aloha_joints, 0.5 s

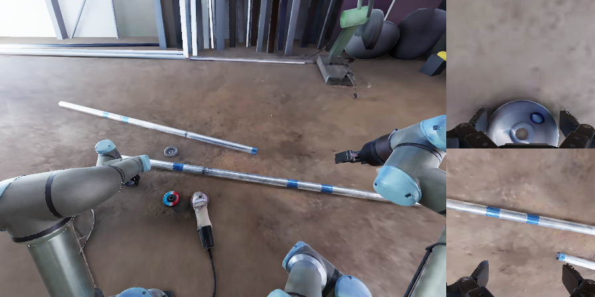R joints 44 -128 111 -95 -71 -40, 367 -392 430, 47 -1 -88, 3 100 1, 87. L joints 100 -57 100 -134 -91 18, 583 570 5, 1 0 -100, 12 99 0, 88. Camera -41 66 971, 67 -3 -74, -4 -100 0
[1.752, -0.996, 1.752, -2.341, -1.582, 0.313, 1.00, 0.763, -2.234, 1.941, -1.651, -1.235, -0.694, 0.99]

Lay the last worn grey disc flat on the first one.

[1.750, -0.991, 1.741, -2.323, -1.581, 0.312, 0.49, 0.763, -2.234, 1.941, -1.651, -1.235, -0.694, 0.99]
